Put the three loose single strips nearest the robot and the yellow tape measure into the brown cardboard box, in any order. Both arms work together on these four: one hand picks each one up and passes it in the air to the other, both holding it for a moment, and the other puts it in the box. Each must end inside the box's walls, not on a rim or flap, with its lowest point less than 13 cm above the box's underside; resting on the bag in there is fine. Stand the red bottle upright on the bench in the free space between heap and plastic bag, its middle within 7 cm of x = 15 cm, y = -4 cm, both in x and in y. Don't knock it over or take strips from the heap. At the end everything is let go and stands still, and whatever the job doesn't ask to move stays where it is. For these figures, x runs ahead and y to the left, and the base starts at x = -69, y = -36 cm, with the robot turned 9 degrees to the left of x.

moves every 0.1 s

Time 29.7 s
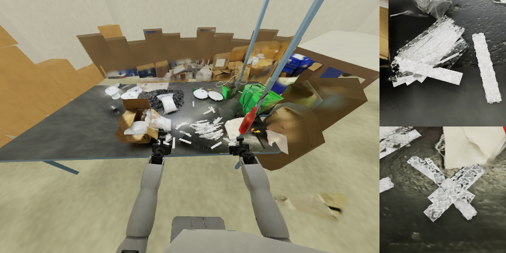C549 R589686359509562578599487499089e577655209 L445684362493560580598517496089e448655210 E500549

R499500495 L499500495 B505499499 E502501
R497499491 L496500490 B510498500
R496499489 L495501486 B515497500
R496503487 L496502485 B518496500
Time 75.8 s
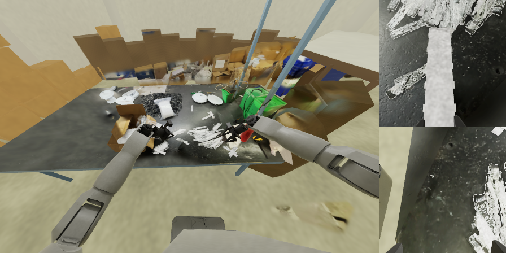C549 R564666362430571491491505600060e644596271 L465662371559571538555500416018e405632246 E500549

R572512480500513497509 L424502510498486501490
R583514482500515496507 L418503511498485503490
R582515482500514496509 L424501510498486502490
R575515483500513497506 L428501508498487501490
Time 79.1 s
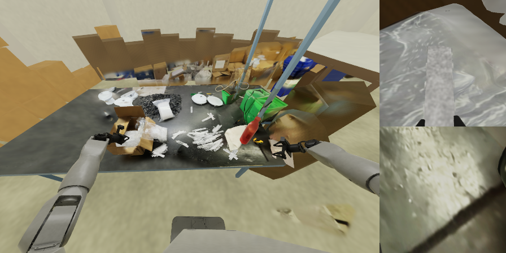C549 R658689351448578534554500584087e654590246 L366679378525576560592501461018e389621244 E500549

L496502485 B519495500
L496502485 B519495500
L496502485 B519494500
L497502485 B519494500
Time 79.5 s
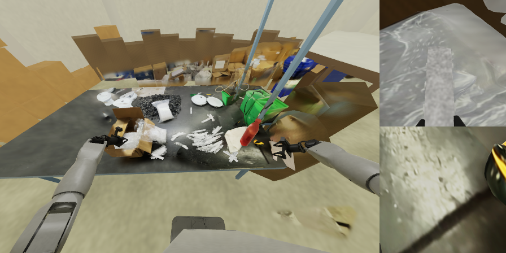C548 R659690353448578534555500584087e654591247 L365680375525576560592501461018e387622241 E500549

L497502485 B519495500
L497502485 B519495500
L497502485 B519495500
L496502485 B519495500
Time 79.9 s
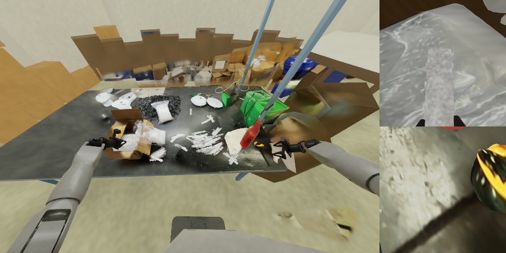C549 R662691355448578533554500584087e659592249 L367681370524576560592501462018e390623236 E500549

L497502485 B519495500
L497502485 B519495500
L497502485 B519495500
L497502485 B519495500
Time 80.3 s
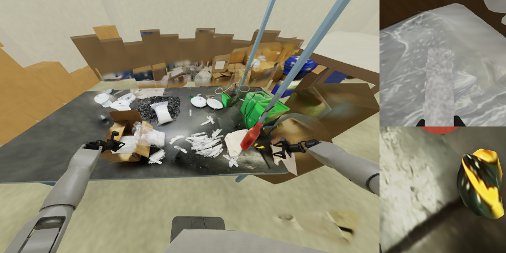C549 R659692351448578534555500584087e654593245 L363682365525576560592500461019e384624230 E500549

L497502485 B519495500
L497502485 B519495500
L497502485 B519495500
L497501485 B519495500
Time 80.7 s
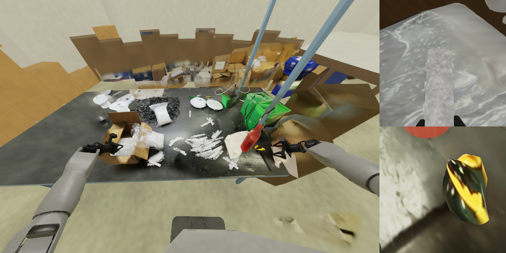C549 R660690353448578534554500584087e656592247 L363681359524576560592500462019e385622225 E500549

L497501485 B519495500
L497502485 B519495500
L498502486 B519495500
L498502486 B519494500
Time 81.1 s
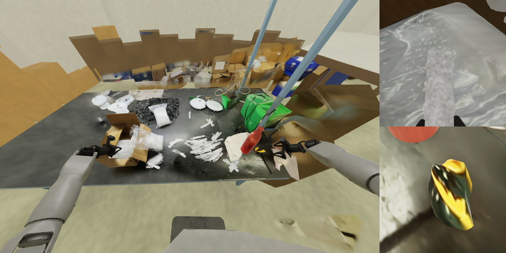C549 R661692354448578533554500584087e657594247 L362683354524577560593500462019e385624220 E500549

L499502490 B514496500
L500502495 B509497500
B505498500
hold
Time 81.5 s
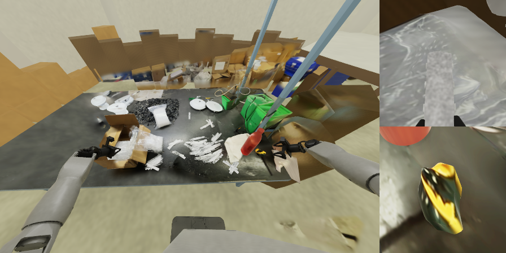C549 R660690351448578534555500584087e655591245 L361680353525577559592500461019e382621219 E500549

hold
hold
hold
R497502501 L500500499500500499524
R494504503 L500499499500500500524
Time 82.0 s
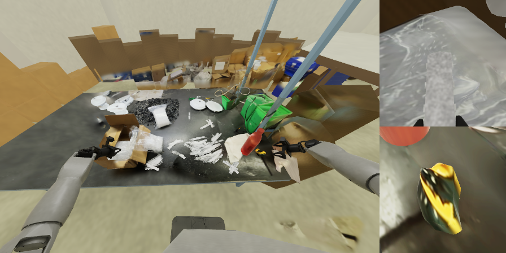C549 R659690351448578534555500584087e655591246 L361680352525577559592500462030e382621219 E500549

R484511507 L500500499500500500520
R475517511499499500500
R465524515 L499497501
R459529517499498500500 L499496501
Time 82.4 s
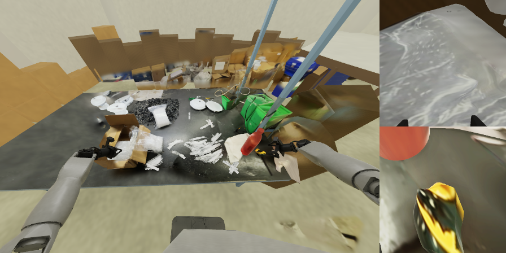C549 R651696356448578534555500584087e650596250 L361680352525577559592500461041e382621218 E500549

R467532512 L499491501
R479534507 L500486501
R493529502 L500479500
R498525498 L500474499
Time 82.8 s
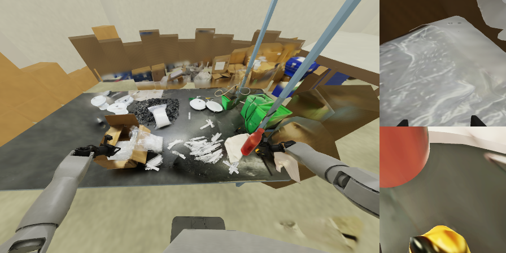C549 R643707361447578534554500584087e641604258 L361674353525576560592500462041e380619217 E500549

R500519496 L503467499
R500515497 L507463499500501499500
R499510498 L523470498500504497500
R497507498 L535479497500505496500
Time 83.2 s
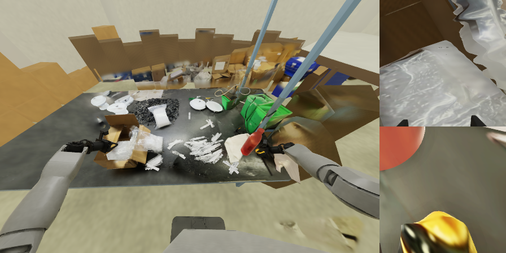C549 R645711360448578534554499584087e636607260 L365660353528575560591499459041e378617215 E500549

R497504498500499500460 L545492496500506495500
R498503498500499500460 L549501495501506494500
R500503497499499499460 L550507494501506494500
R501503498499500499460 L551508493500506494500
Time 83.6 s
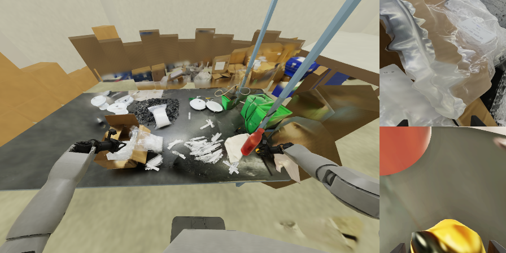C549 R644712360447578533553500585054e636607260 L383659351538572558587493452041e380619212 E500549

R501503498499500499460 L550507494500506494506
R501503499499500499460 L549504496501507494506
R501499498 L549504496501507494500e508508497
R501494498 L549504496501506494500
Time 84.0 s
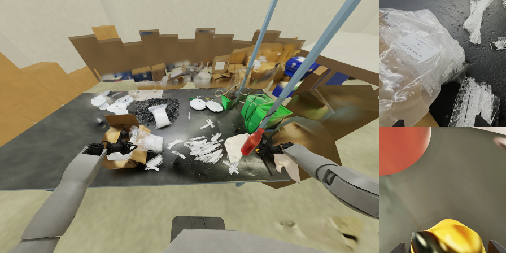C549 R643712360448579533553500585054e637606259 L403661349549569554582487444046e384623211 E500549

R500481495 L548502497502506494500
R500467493 L548503497502506494500
R506463485502500501490 L549503497501506494500
R511472484 L530500499501504496500
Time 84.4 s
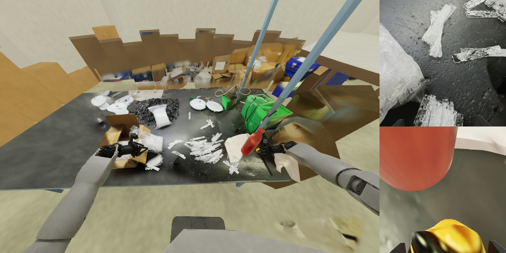C549 R641702356447578533552499585054e648599251 L421663346557565550576481437046e388627210 E500549

R508473479502500500490 L530498501502504496500
R503483480 L519497502502502497500
R495486470503498501490 L529498501502504496506e504503503
R498489473504499501490 L523500500501503497506e501501503
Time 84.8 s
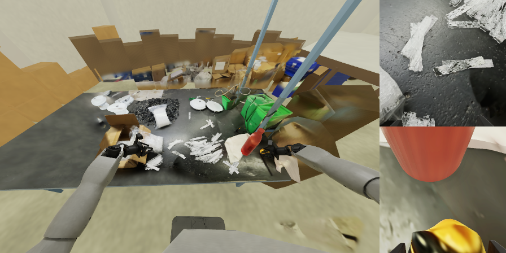C549 R640696348448577536551495586054e657591241 L430663345563561548572479434050e390629211 E500549

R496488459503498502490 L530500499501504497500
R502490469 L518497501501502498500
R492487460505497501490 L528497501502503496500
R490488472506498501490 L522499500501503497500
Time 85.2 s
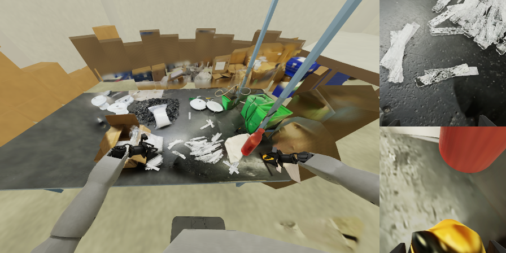C549 R638693335447575540550490586045e663584229 L438664345566559546568477431051e392630211 E500549

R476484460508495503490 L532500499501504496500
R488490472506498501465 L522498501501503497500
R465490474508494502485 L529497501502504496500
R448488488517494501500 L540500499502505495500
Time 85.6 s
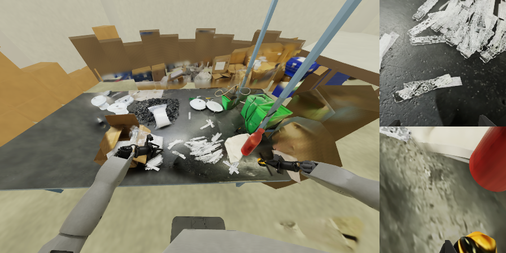C549 R628688327445568548546476586000e667577222 L448664344571556543564475427051e394632212 E500549

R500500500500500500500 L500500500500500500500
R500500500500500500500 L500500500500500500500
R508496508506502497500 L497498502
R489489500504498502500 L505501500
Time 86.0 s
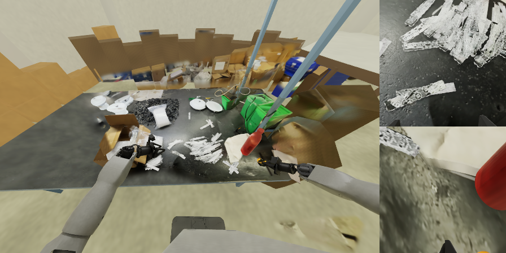C549 R625689325444567550544473586000e667577221 L450664344572555543563475426051e395633213 E500549

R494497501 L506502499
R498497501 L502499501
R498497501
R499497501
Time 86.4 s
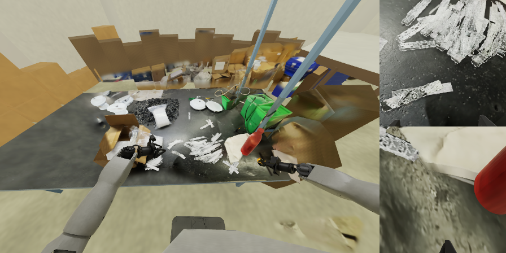C549 R624688326444566550544473585000e667577221 L451664343572555543563475426051e395633213 E500549

R503498502498499499514
R507499502497498498508
R517500506494497496521
R527499511492497493514
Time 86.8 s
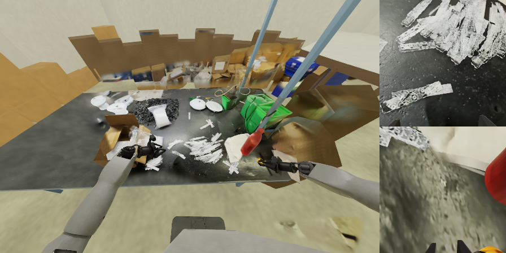C549 R628690324444572542540479589018e667577222 L451664343572555543563475426051e396633213 E500549

R534498516491496491532
R535497517489495491524
R536499517489495491535
R535499518489494491524
